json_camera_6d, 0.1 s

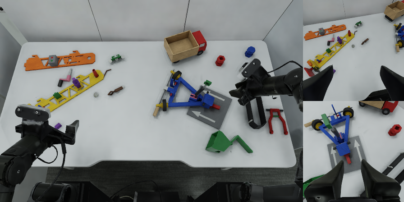R 298 -39 760, -42 4 91, 68 -65 34, 31. L -262 58 622, 13 -35 93, 98 19 -6, 90. Camera 847, -2 -40 -92
{"right": {"position": [0.298, -0.039, 0.760], "rotation": [-0.605, -0.758, -0.243, 0.678, -0.651, 0.342], "gripper": 0.031}, "left": {"position": [-0.262, 0.058, 0.622], "rotation": [0.149, -0.917, -0.370, 0.981, 0.186, -0.064], "gripper": 0.090}}

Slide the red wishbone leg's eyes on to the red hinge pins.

{"right": {"position": [0.334, -0.027, 0.771], "rotation": [-0.550, -0.825, -0.130, 0.761, -0.559, 0.329], "gripper": 0.032}, "left": {"position": [-0.262, 0.058, 0.622], "rotation": [0.150, -0.917, -0.370, 0.980, 0.187, -0.065], "gripper": 0.090}}
